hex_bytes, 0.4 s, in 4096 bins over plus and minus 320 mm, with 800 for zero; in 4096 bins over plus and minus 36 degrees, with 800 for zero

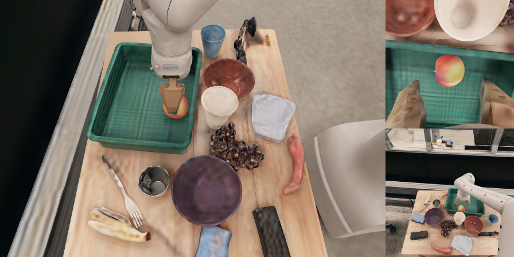R -49 514 371, -1 100 -1, -1 -1 -100, 89. Camera 623, 0 89 46, 100 0 0

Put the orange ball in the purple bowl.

80080182C80080080061A
